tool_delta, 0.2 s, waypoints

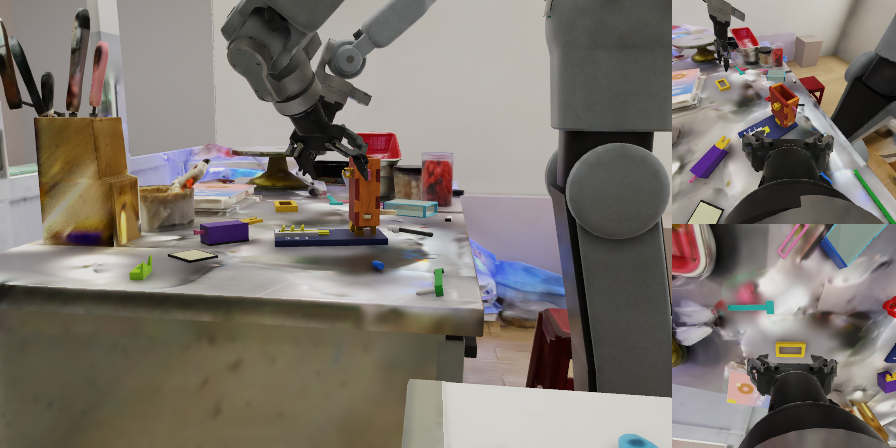R -82 149 1532, -37 93 -5, 15 1 -99, 98. L 9 110 1057, 36 71 60, 87 -1 -50, 99. Camera 236, 0 18 98, 100 0 0

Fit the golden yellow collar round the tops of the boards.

R495503517499502500501 L499500501500500500501
